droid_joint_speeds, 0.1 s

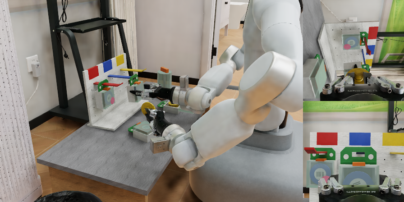R joints -36 75 -55 84 30 15 75, 544 30 410, 100 -1 2, -1 -100 1, 76. L joints 85 -22 4 -93 -129 10 51, 394 242 411, 76 -65 0, 0 0 100, 19. Camera -23 1165 877, 36 -85 -38, -92 -39 0

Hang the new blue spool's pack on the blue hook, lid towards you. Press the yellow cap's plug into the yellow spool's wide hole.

[0.04, 0.16, 0.12, -0.48, -0.11, 0.30, -0.20, 0.39, 0.00, 0.00, 0.00, 0.00, 0.00, 0.00, 0.00, 0.95]
